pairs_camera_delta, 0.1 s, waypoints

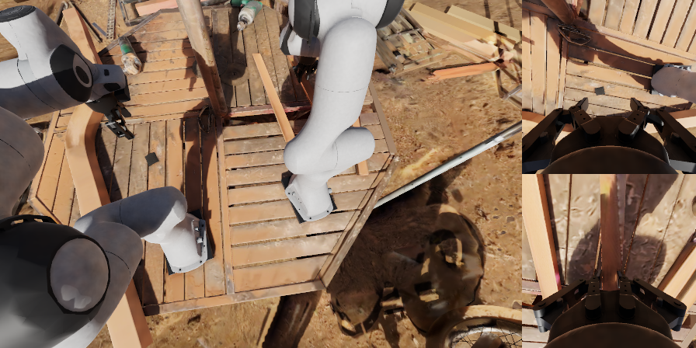R 217 -489 1033, 1 36 93, 95 -29 10, 28. L -428 -156 656, 1 38 93, 36 86 -36, 85. Camera 864, 0 -35 -94

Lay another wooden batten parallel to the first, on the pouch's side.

R: position x=-4 y=+1 z=+32 rotation rx=+0.5 ry=+0.6 rz=+2.4 grip=-28
